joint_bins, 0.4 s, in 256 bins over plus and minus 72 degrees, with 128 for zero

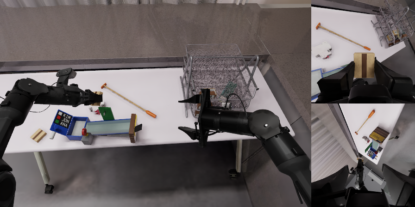R joints 10 67 -61 52 50 66, 294 -104 300, 49 69 -53, -78 7 -63, 75. L joints 4 97 -81 -48 61 37, 415 196 236, 41 -60 -69, -36 -80 48, 42. Camera 7 -2 773, 57 -4 -82, -4 -100 1

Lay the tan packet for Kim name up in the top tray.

132 124 125 137 136 144 195 109 116 144 106 122 129 91
